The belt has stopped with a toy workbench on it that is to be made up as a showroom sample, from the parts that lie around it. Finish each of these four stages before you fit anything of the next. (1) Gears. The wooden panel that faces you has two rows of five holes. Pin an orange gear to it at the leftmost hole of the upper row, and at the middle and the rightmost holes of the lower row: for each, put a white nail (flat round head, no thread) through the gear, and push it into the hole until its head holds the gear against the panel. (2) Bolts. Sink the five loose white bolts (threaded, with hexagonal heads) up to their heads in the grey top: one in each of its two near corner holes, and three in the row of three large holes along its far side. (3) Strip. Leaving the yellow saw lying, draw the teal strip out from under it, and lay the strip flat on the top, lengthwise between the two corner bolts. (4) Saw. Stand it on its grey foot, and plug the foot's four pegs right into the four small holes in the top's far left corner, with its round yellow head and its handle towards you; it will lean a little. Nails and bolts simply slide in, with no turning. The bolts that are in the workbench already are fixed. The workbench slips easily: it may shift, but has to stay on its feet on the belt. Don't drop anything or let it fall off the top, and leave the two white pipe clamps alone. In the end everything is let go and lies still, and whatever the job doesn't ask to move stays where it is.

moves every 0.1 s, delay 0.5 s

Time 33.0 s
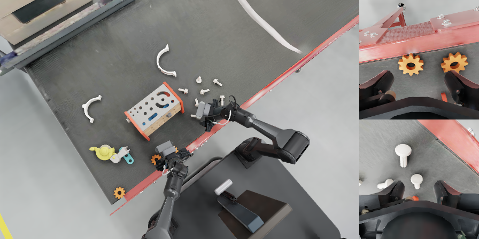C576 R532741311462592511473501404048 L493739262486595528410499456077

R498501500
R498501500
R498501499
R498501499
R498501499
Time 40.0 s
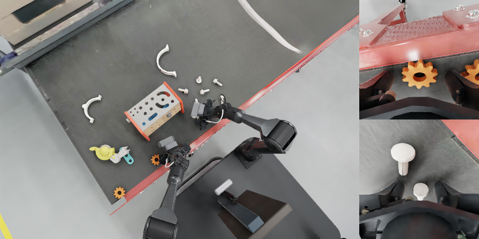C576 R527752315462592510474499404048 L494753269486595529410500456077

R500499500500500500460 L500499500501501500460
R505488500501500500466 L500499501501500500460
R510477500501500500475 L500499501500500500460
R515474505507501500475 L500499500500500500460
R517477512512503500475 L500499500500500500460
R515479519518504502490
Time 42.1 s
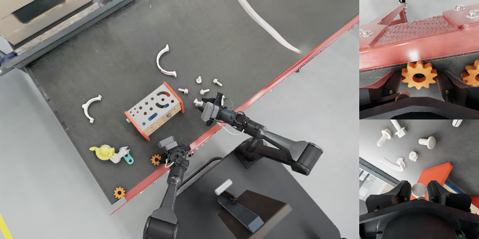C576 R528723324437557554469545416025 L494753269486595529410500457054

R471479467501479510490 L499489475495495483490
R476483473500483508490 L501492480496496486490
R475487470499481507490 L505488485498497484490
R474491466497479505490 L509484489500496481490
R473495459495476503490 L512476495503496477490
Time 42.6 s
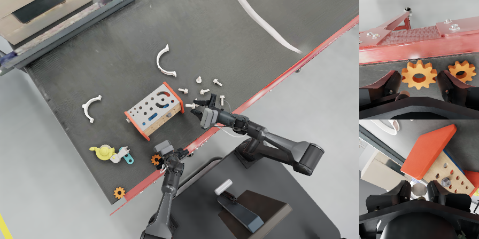C576 R517712317419538544479552417025 L493744262493596525412506452054

R475498456493475502490 L514471500505497475490
R479505460492477500490 L515467508508498475490
R483510464491479499490 L515462515511498476490
R488516476492485500490 L514458523515498477490
R491520486494491501490 L512456527517498478490
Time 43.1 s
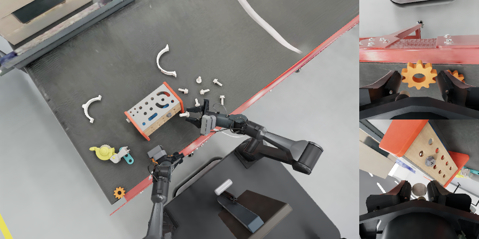C576 R509708305408532523497552415025 L492737256512596524419523447054

R493515494496496502490 L511467522513499483490
R494507498497499502490 L508466525513499484490
R495499500496500503490 L506463528515498484490
R495496500495500503490 L506467526513498485490
R495497500496500502490 L503467529514498485490
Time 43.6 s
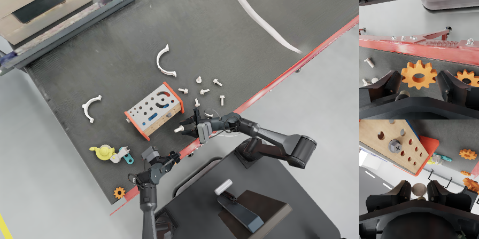C576 R503713291406535494522545414025 L495725259537586536431551449054

R495496499496500502490 L500466533515497485490
R495496499496500502490 L500468532515497485490
R496496500496500502490 L498471531514496486490
R496496501496500503490 L497474529513496487490
R496496501496501503490 L495476528512495489490
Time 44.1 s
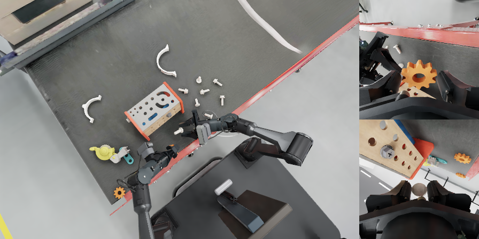C576 R503717290407536492524546414025 L495714268547572550439568459054

R495496499496500502490 L496478526511495489490
R495496499496500502490 L498481520509496491490
R496496500496500502490 L500488515507497491490
R496496501496500502490 L501492512505498492490
R496496501496500502490 L502495510504498492490
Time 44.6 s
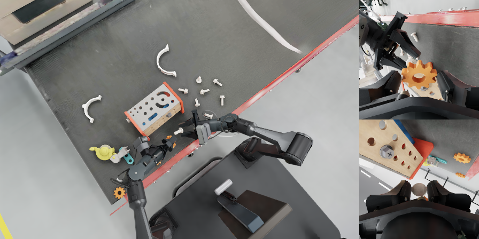C576 R503717290407536492525545414025 L492707277553559561448579469054

R495496500496500503490 L503498509503498492490
R495496500496500503490 L503500508503497492490
R495496500496500503490 L503500508503497492490
R495496499496500503490 L503497508503498492490
R495496499496500502490 L504494507503498492490
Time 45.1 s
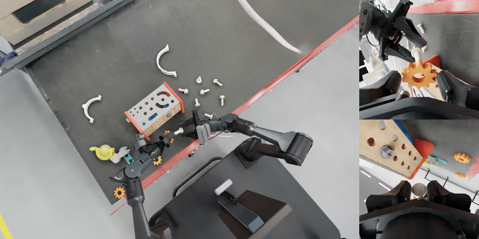C576 R503717290407536492525545414025 L490705281553553566450582473054

R496496499496500502490 L505492506503498492490
R496496500496500502490 L504491506503498492490
R496496500496500502490 L504490506503498492490
R496496500496500502490 L505490506502498492490
R496496500496500502490 L505490506502498492490
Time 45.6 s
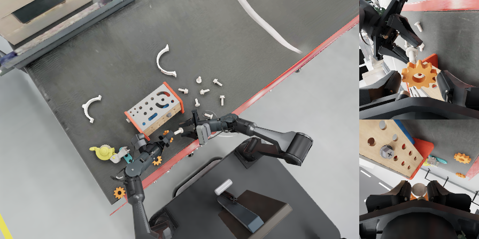C576 R503717290407535492524545414025 L490708282552553567450583474054

R496496500496500503490 L504490506502498492490
R495496500496500503490 L504490506502498492490
R495496499496500503490 L504490505502498492490
R495496499496500502490 L505490505502499492490
R496496500496500502490 L505490506502499492490
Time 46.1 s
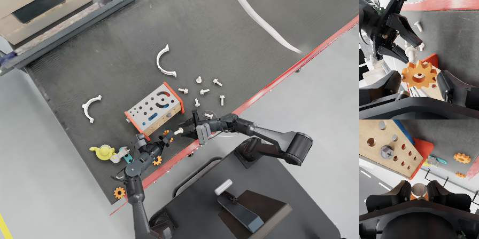C576 R503717290407536492524545414025 L490709282552552567450583474054

R496496500496500502490 L505490506502499492490
R496496500496500502490 L505490505502499492490
R496496500496500502490 L505489505502499492490
R496496500496500503490 L505489505502498492490
R494495500496500503490 L505488506502498492490
R494494499496500503490 L506487506502499492490
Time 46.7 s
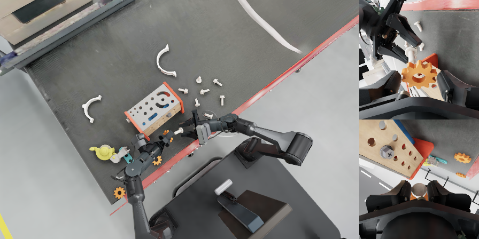C576 R503717290407535492524545414025 L490709282552553567450583474054

R494494499496500502490 L505487506503499492490
R494494500496500502490 L505487506503499493490
R494494501496500503490 L505488506503499493490
R494494502497500503490 L506488506503499493490
R495495501497500503490 L505488506503499493490
R494494501497500503490 L505488506503499493490
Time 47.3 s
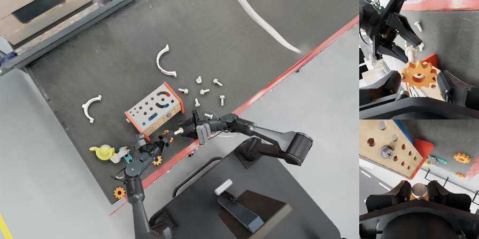C576 R503717290407536492524545414025 L490709282552553567451583473054

R494494501497500503490 L504488506503499493490
R494494501496500503490 L504488506503499493490
R494494501497500503490 L505488506503499493490
R494494501497500503490 L505487506503499493490
R494494500497500503490 L505488506503499493490
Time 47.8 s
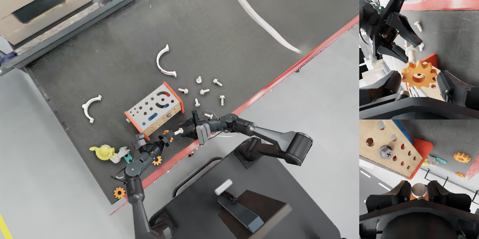C576 R503717290407536492525545414025 L490709282552553567451583473054

R495494501496500503490 L505488506503499493490
R495494501496501503490 L505488506503499493490
R495494501496501503490 L504488506503499493490
R495494500496500503490 L504488506503499493490
R495495501497500502490 L504489505502499493490
R495495501497500502490 L504490505502499494490
R495495501496500503490 L504490505502499494490
R496495501496501503490 L504490505502499494490
R496495500497500503490 L504490504502499494490
R496495500497500503490 L504491504502499493490
R496496500496500503490 L503492504502499494490
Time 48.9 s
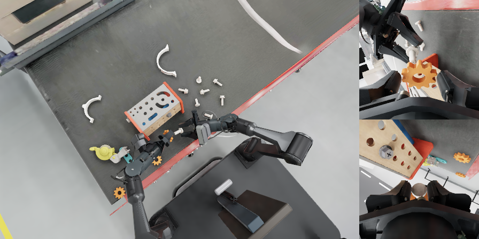C576 R503717290407536492525545414025 L490709282552552568451583473054

R496496500496500503490 L503493503502500495490
R496496499496500502490 L504494502502500496490
R495495500496500503490 L504494502501500496490
R495495500496500503490 L504494502501500496490
R496495500496500503490 L503494502501500496490
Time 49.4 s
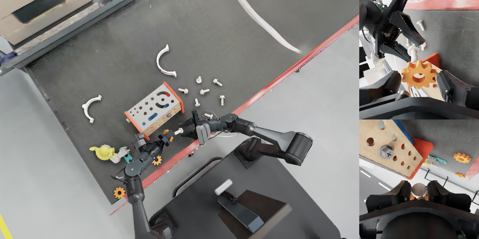C576 R503717290407536492525545414025 L490708283552551568453584473054

R496495499496500502490 L503494502501500496490
R495495499496500503490 L503494502501500496490
R495495500496500503490 L504494502501500496490
R496495500497500503490 L504494502501500496490
R496495500496500502490 L503494501501500496490
R496496500496500502490 L503495501501500496490
R495495500496500503490 L503495501501500497490
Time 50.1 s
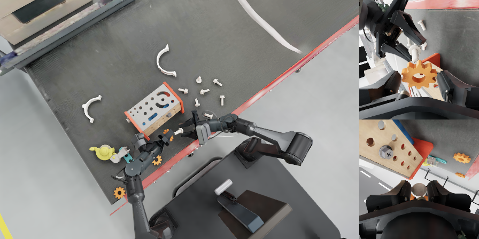C576 R503717290407536492525545414025 L490708283553550569453584474054

R495495500497500503490 L503495501501500497490
R495495500497500503490 L503495501501500497490
R496495500496500503490 L503496501501500497490
R496495500496500503490 L503495501501500497490
R496495500496500503490 L503495501501500497490
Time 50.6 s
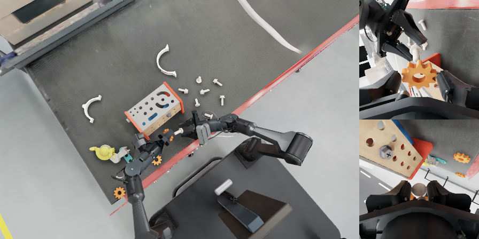C576 R503717290407536492525545414025 L490707283553550569454585474054

R495495500496500502490 L503496501
R495495499496500502490 L503496501
R496495500496500503490 L502496501
R496495500496500503490 L502496501
R496495500497500503490 L502496500
R495494500497500503490 L503496500
R494494500497500503490 L503496501
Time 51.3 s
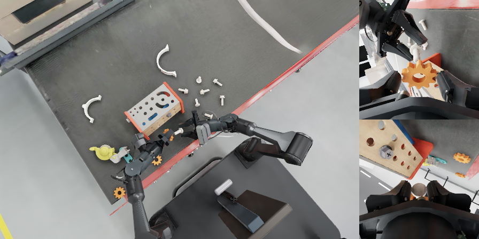C576 R503717290407536492525545414025 L490707283553550569454585474054

R494494500496500503490 L503496501
R494494501496500503490 L503496500
R494494501496501503490 L503496500
R494494501496500503490 L503496501
R494494501496500503490 L503496501
R495494501497500502490 L503496501
R495494500497500502490 L503496501
R494494500496500503490 L502496500
R494493501497501503490 L502497500
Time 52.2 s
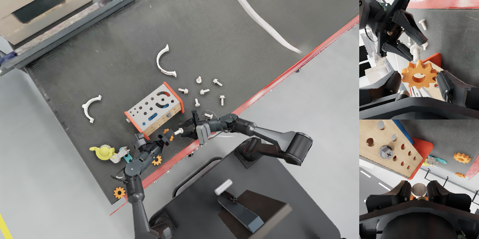C576 R503717290407536492525545414025 L490707283553549569454585474054

R495493502497501503490 L502498500
R495494502497501503490 L502499499
R495494502497501503490 L502499499
R495494502497500503490 L502499499
R495494502497501503490 L502499499
R495494501497500503490 L502499499
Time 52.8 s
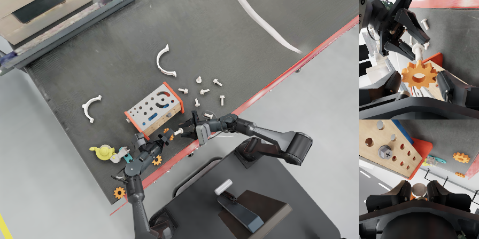C576 R503717289407536492525544414025 L490707284553548570456586474054

R495494501497500503490 L502499499
R495494501497500503490
R495494501497500503490
R495494501497500503490
R495494500497500503490
R495494500497500503490
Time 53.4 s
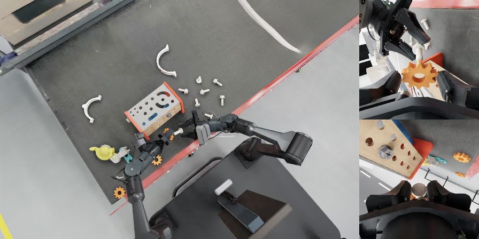C576 R503717289407536492525545414025 L490706284553548570456586474054

R495494500497500503490
R496495501497500503490
R496495501497500503490
R496495500497500502490
R497496500497500502490
R497497500497500502490
R497496500497500502490
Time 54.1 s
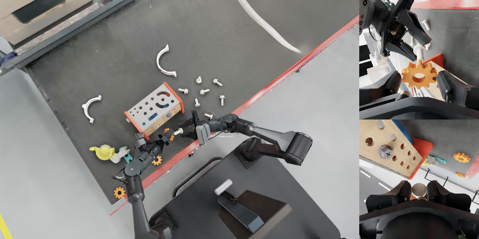C576 R503717290407535492525545414025 L491706284554548570456586475054

R497496500497500502490
R497497500497500502490
R497496500497500502490
R497496500497500502490
R497497500497500502490
R497497500497500502490
R497496500497500502490
R497496500497500502490
R497497500497500502490
R497497500497500502490
R497497500497500502490
R497497500497500502490
R496496500497500502490
R496495501
R496496501
R497496501
R498496500
R498496500
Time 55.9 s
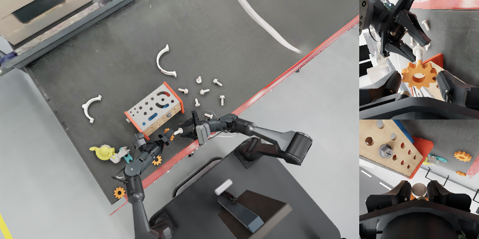C576 R502717289407534491524544413025 L491706284554548569457586474054

R498496500
R498496500
R498496500
R498496500
R498497500
R499498500
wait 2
L502501500
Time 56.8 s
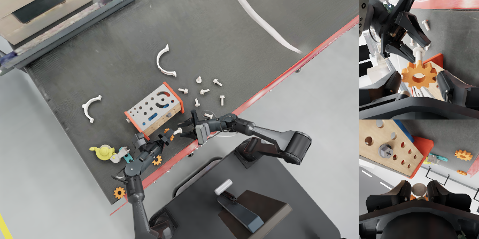C576 R502716290406534491524543413025 L491706284554548569457586474054

L505503501
L507504501501499500490
L508504502
L506503502501498501490
L503501502501498501490
L501499502
hold
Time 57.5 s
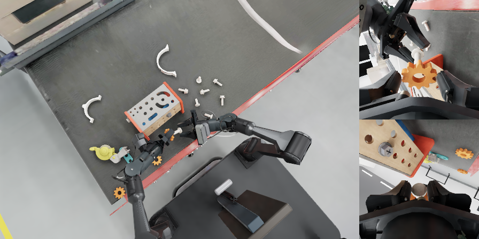C576 R501716290406533491524543413025 L491707283554548569457587474054

hold
hold
hold
hold
hold
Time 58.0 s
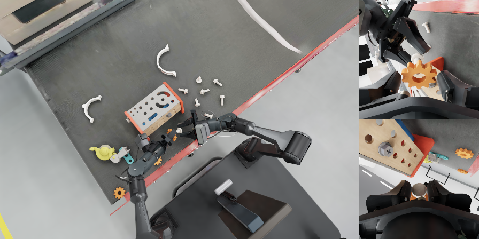C576 R501716290406533491524543413025 L494708284554547570458587474054

hold
hold
L501501501
L503501502
L505502503
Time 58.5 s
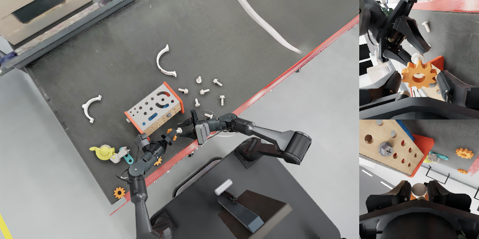C576 R501715290406533491524542413025 L494708284553547570457587474054

L506504504499501500490
L507506506
L507507506
L506506506
L505505507
L506506507
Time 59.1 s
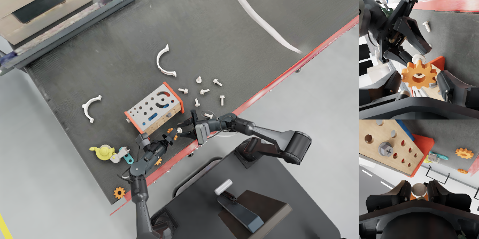C576 R501715290406533491524542413025 L495708284553547570457587475054

L507507507
L505506506
L503504504
L501503503
L500503502
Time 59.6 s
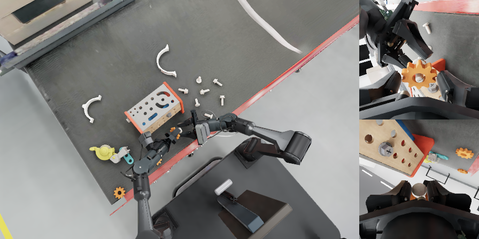C576 R501715290406533491524542413025 L497710286553548570457586474054

L500503502
L500503502
L500503501
L499503501
L499502501
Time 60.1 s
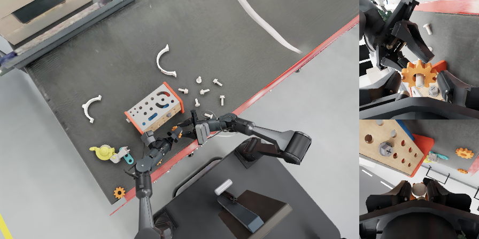C576 R501715290406533491524542413025 L499711287553547570457587474054

L500503501
L500503501
L499503501
L500503501
L500503501
L499503501500500500519
L500503501500500500519
L500503501499500500517
L500504500
L500504500
L500504500
L500504500
L492498490
L485492481
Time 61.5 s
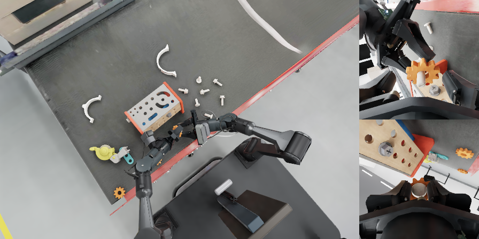C576 R501715290406533491524542413025 L499710288553547571457587475070

L473492475500500504500
L466495474500500506500
L475500482500500506500
R512503493498504499490 L473508486499500508500
R523506487496508498490 L469513488499499510500
R533509482494511497490 L461516488500499513500
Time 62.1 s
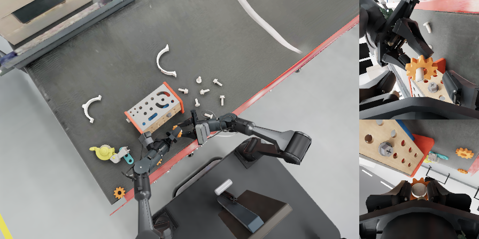C576 R501715290406533491524542413025 L496709285552547571457587474071

R526507487495508497490 L471513491500499510500
R523509492494508497490 L471512489499500510500
R522511495493509497490 L468514486499500511500
R525514494492511496490 L462516483498500514500
R520512496494509497490 L470513486499500511500
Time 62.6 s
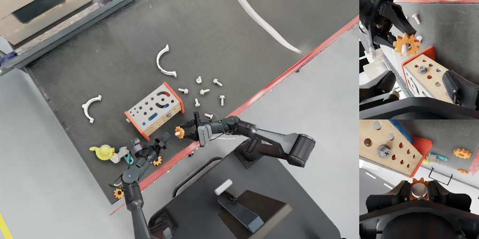C576 R505716287406534495519540410025 L483709279545551573449582474071

R517512499494509496490 L471513484498500511500
R515512501493509496490 L469514481497501512500
R515513502492510495490 L465516477496501514500
R512512501494507496490 L472514481497501511500
R510511502494507495490 L473514479496501511500
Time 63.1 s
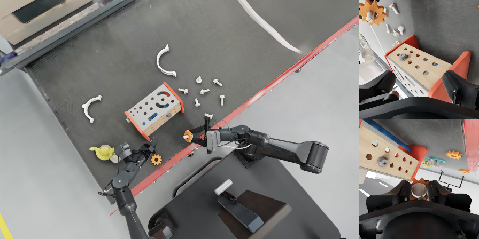C576 R515719284407536504508531405025 L469713275535557574437573473071

R509510502494507495490 L471515476496502512500
R509510504493509495490 L468517472495503514500
R507508503495507495490 L475515477495502511500
R504506503495507495490 L477515475494503511500
R502504503495507495490 L476516471493503511500
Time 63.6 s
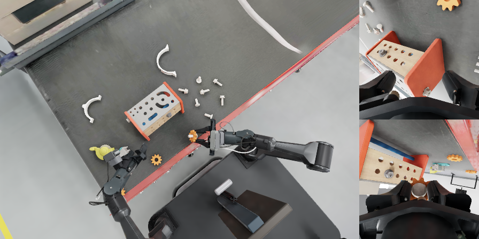C576 R520722284409540512496520402025 L456716269525564573427561471071

R500502504494507495490 L472519466492504513500
R500501504496505496490 L478516473494503510500
R497501503496505495490 L480517471493504510500
R495501502495506493490 L480519467491505511500
R493500502494507492490 L479521462490507512500
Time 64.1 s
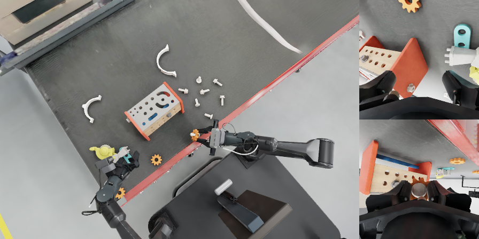C576 R523725285413547517485508401025 L445720260516570569417547471071

R495501502497504494490 L485518472492505508500
R492500501497504494490 L487519471491507508500
R488499500496505493490 L487521466490508508500
R486497500495506492490 L487523463489509509500
R481495498493507492490 L488527460487511509500
